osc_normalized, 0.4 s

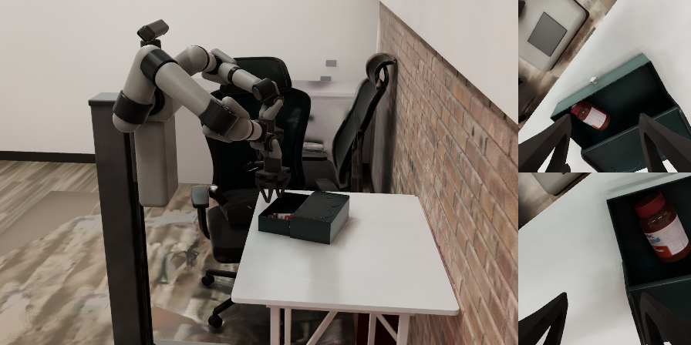R 349 43 143, 4 -6 -100, 53 84 -3, 59. L 304 245 217, 0 0 -100, 76 65 0, 55. Camera 515 -1744 881, -11 93 -34, 99 12 0

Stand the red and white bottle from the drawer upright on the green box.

[0.044, 0.226, -0.076, -0.023, 0.006, 0.297, -0.34, 0.000, 0.000, 0.000, 0.000, 0.000, 0.000, -0.25]
